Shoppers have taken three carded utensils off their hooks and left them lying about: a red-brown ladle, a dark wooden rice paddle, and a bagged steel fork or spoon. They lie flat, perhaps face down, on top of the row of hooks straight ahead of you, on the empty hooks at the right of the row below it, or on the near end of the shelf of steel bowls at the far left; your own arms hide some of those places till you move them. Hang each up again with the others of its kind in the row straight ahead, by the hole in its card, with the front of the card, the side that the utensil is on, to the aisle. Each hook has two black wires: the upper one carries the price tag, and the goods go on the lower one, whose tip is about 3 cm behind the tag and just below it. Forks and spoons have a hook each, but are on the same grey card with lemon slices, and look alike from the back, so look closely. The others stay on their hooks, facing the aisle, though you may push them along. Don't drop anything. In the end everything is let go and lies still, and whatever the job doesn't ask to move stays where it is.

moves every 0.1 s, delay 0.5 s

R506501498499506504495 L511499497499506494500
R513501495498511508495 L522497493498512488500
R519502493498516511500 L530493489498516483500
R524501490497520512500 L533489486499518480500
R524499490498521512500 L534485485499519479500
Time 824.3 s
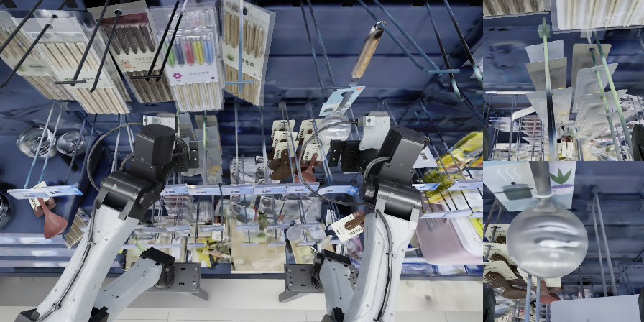C560 R567642347498554584600500502098 L456646348500558582600499501098

R525498489498522513500 L534483485499519478500
R525496490498522513500 L534482485500519478500
R525495490498522513500 L535479485500519478500
R524495490498522512500 L534477484501519477500
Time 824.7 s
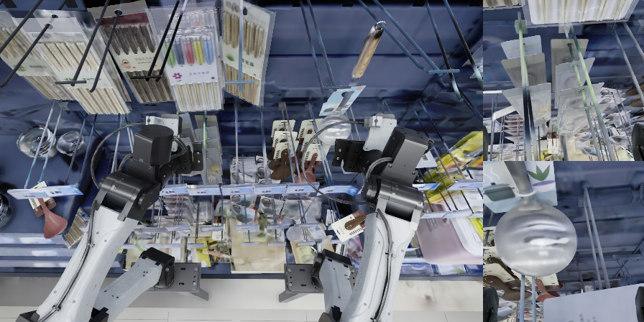C560 R570643346503556583600506493094 L462646347514559579599489490098

R524496489498522512500 L533477484500519478500
R523496488498523512500 L531477483500520478500
R523496488498523512500 L531476482500520478500
R522496489498523511500 L529476481499520479500
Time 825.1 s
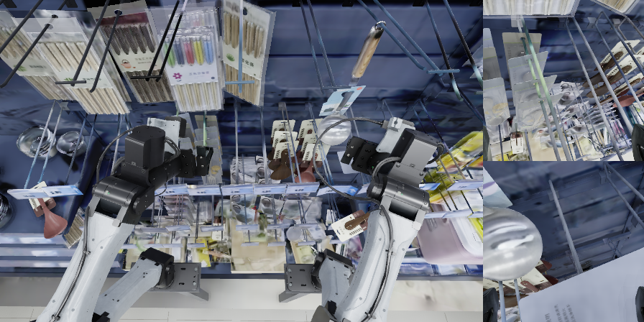C560 R578644344513559579595517472094 L470643343538556574592470475098

R522496489498523511500 L528475480499521479500
R522497489498523511500 L525473480500521479500
R522497490498524511500 L524474480499521480500
R520497490498524511500 L522473478499522480500
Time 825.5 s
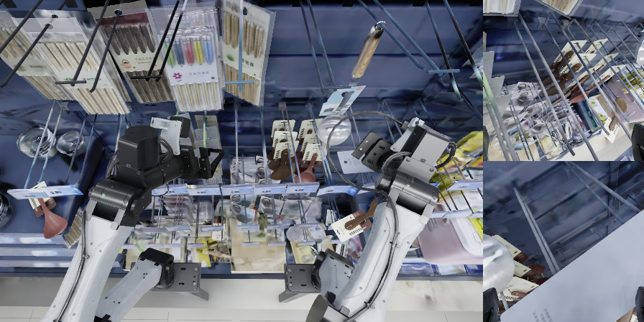C560 R585644342522564574584526453094 L479639339561547564579452461098

R519497491498524511500 L520472477499523481500
R518498492498524511500 L517473477499523482500
R518500493497524511500 L515473476499524482500
R517500494497524511500 L512473476498524484500
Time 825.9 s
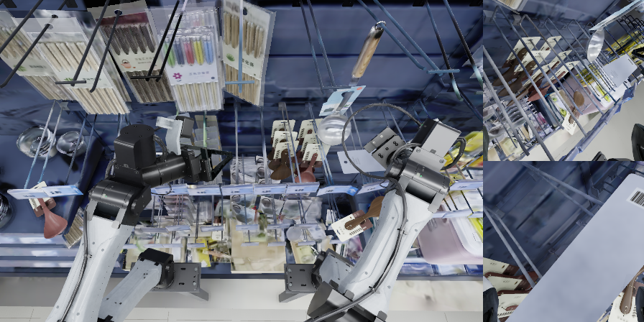C560 R592645341528569567571532437094 L485634335577536553562439451098

R516500494497523510500 L509475478498523486500
R512500493497518507500 L506480483499517489500
R510499493497516506500 L503482484500515491500
R509498494498515505500 L501485486500514493500
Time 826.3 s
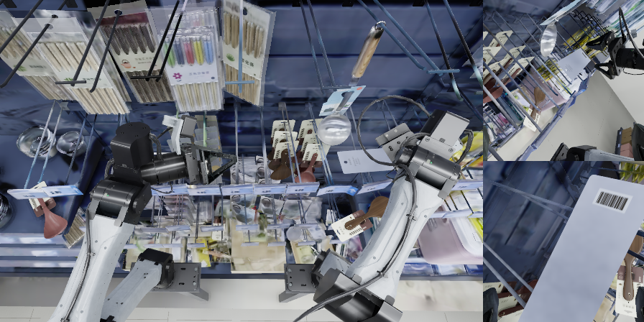C560 R598645340533575557550537422094 L492627328592520534537427442098

R509498495498514505500 L500484487501513494500
R508499495498512504500 L500487488501512495500
R508499496497511504500 L500487488501511496500
R508498497497511504500 L499488490501510496500
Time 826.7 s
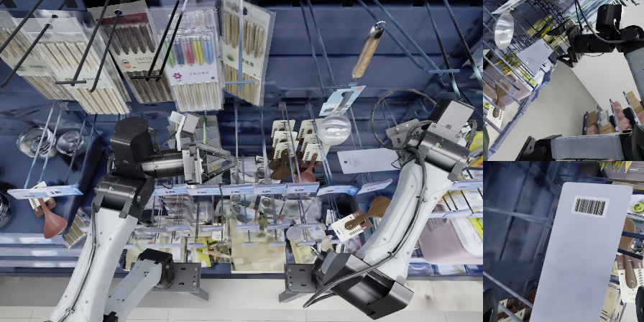C560 R602647341535580548532538413094 L495622324598509515516422440098

R509498498497511504500 L499488490501510496500
R507498496497509502500 L498490493502508497500
R504498494498507501500 L499494495501505498500
R503497493498505500500 L499496497501503499500
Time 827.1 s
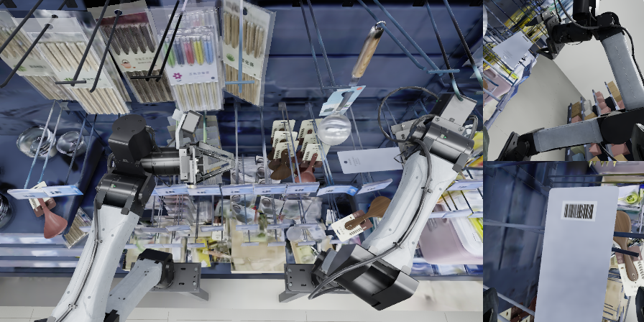C560 R604647341536583543520538410094 L495619321600503504505420440098

R502497494498504500500 L499498498
R502496495499503499500 L499498498
R502496496
R502497496
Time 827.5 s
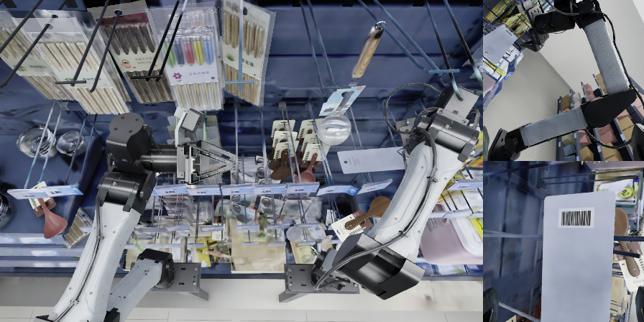C560 R606647342535585539512537408094 L495616319600500496498420440098

R502498497
R501499498
hold
hold
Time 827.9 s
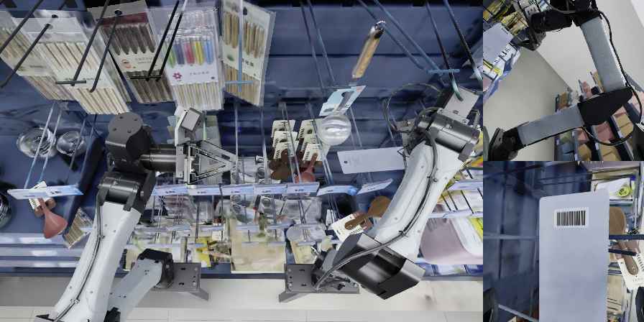C560 R606647341536585538510537408094 L495616318600499494496420440098

hold
hold
R503508500493501500500
R505516500486502500500
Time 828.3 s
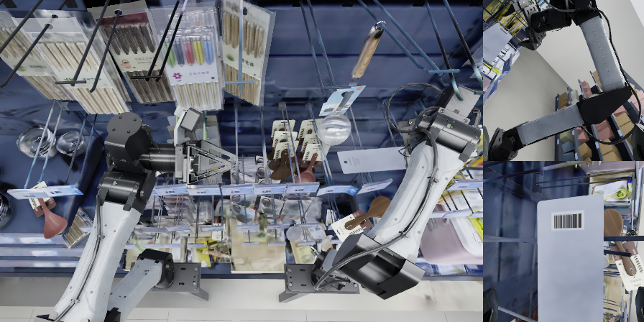C560 R606646340537585537509536407094 L495615318600499494496421439098

R505523502482502501500
R502525503481501501500
R499517500487500501500
R498512500488500500500
R497509500489500500500
R496510503489499500500
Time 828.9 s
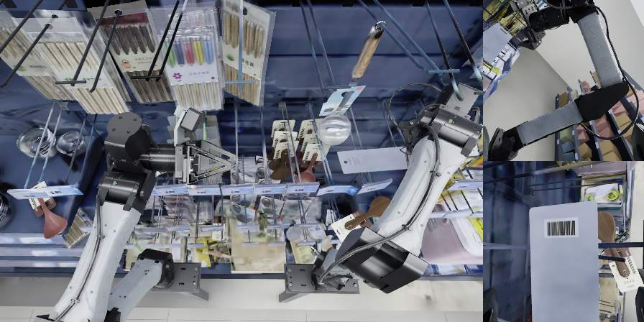C560 R609649341538588530507529405094 L495615318600499494496421439098

R496509501491499501500
R496508499491499501500
R496506500492499500500
R496508501491499500500
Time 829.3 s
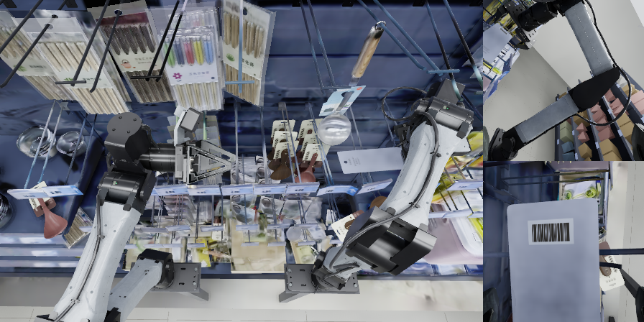C560 R610655342537591516506515401094 L495615318600499494496421439098

R495511502490499501500
R496509501491499501500
R496506499493499501500
R496503497496499500500
